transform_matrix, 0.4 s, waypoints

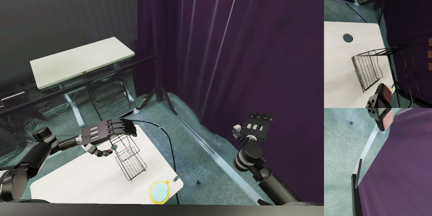R 613 -504 258, 75 13 -65, 13 -99 -4, 117, tips -37 84 167, 69 210 227, 65 238 202, 64 257 170. L 541 287 259, -52 -78 -35, -85 50 16, 117, tips -33 -92 164, 55 -218 212, 50 -245 187, 46 -261 153. Base. Camera 109 0 1059, 67 2 -74, 1 -100 -1
right matrix: 0.648 0.134 0.750 0.613 0.056 -0.990 0.129 -0.504 0.760 -0.042 -0.649 0.258; gripper: 0.117; thumb: -0.037 0.084 0.167; index: 0.069 0.210 0.227; middle: 0.065 0.238 0.202; ring: 0.064 0.257 0.170
left matrix: -0.046 -0.852 -0.521 0.541 -0.380 0.497 -0.780 0.287 0.924 0.162 -0.347 0.259; gripper: 0.117; thumb: -0.033 -0.092 0.164; index: 0.055 -0.218 0.212; middle: 0.050 -0.245 0.187; ring: 0.046 -0.261 0.153
base: 0.000 0.000 0.000

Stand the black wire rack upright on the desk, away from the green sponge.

right matrix: 0.649 0.135 0.749 0.613 0.058 -0.990 0.128 -0.504 0.759 -0.039 -0.650 0.261
left matrix: -0.043 -0.852 -0.522 0.547 -0.378 0.498 -0.781 0.283 0.925 0.164 -0.344 0.245; gripper: 0.096; thumb: -0.030 -0.094 0.162; index: 0.017 -0.198 0.200; middle: 0.009 -0.223 0.175; ring: 0.008 -0.239 0.143
base: 0.000 0.000 -0.002
